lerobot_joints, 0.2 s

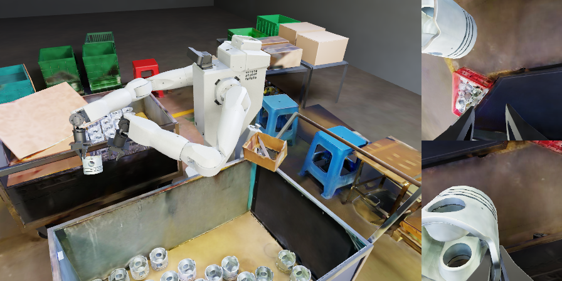R joints -83 -9 83 42 -18 -34 69, 812 62 535, 11 36 -93, 99 -12 7, 8. L joints 66 49 -63 -102 -24 33 79, 664 177 580, 43 -8 -90, -87 22 -43, 31. Torso joints -592. Base. Camera 647 1367 1428, -33 -76 -56, -92 39 0
{"right_j1.pos": -83.1, "right_j2.pos": -9.4, "right_j3.pos": 82.9, "right_j4.pos": 41.6, "right_j5.pos": -17.6, "right_j6.pos": -33.8, "right_j7.pos": 69.0, "right_grip.pos": 9, "left_j1.pos": 66.4, "left_j2.pos": 48.9, "left_j3.pos": -62.7, "left_j4.pos": -102.0, "left_j5.pos": -23.8, "left_j6.pos": 33.3, "left_j7.pos": 79.4, "left_grip.pos": 34, "t1.pos": -592.3, "forward.pos": 0.0, "left.pos": 0.0, "turn_left.pos": 0.0}

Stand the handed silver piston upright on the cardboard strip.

{"right_j1.pos": -83.3, "right_j2.pos": -14.4, "right_j3.pos": 82.2, "right_j4.pos": 47.4, "right_j5.pos": -17.8, "right_j6.pos": -34.6, "right_j7.pos": 69.1, "right_grip.pos": 0, "left_j1.pos": 62.6, "left_j2.pos": 54.8, "left_j3.pos": -59.4, "left_j4.pos": -104.9, "left_j5.pos": -19.5, "left_j6.pos": 29.9, "left_j7.pos": 76.1, "left_grip.pos": 34, "t1.pos": -592.3, "forward.pos": 0.0, "left.pos": 0.0, "turn_left.pos": 0.1}
